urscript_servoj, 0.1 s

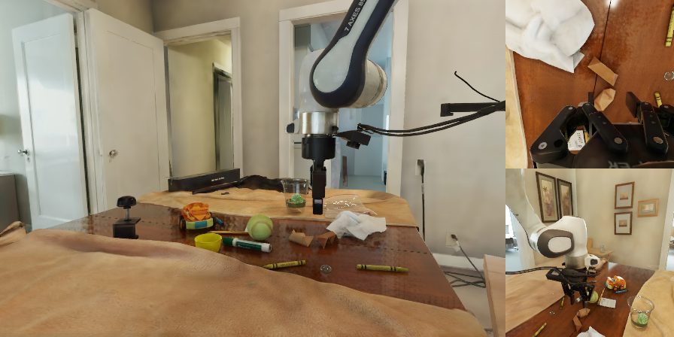R joints -21 6 11 -146 -5 153 -31, 451 -78 88, 1 -1 -100, -43 90 -1, 52. Camera 187 530 250, 59 -80 -11, -80 -59 -2
servoj([-0.3637, 0.1073, 0.1843, -2.5487, -0.0786, 2.6671, -0.5418])
rq_move(105)

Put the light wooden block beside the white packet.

servoj([-0.3328, 0.1340, 0.1727, -2.4956, -0.0624, 2.6303, -0.2929])
